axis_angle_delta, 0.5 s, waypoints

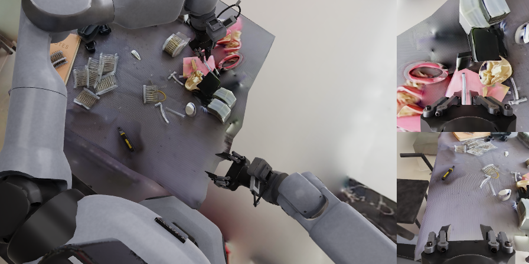R 298 33 100, -6 71 -71, 100 8 0, 57. L 578 264 41, -4 -8 -100, -93 37 0, 15. Camera 148 -28 970, 22 16 -96, 59 -80 0

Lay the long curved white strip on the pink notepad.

right rotation: 0.75 0.33 0.57 0.1; gripper: 5.8
left position: -8.8 1.4 4.3; rotation: -0.80 0.31 -0.51 7.1; gripper: 1.5
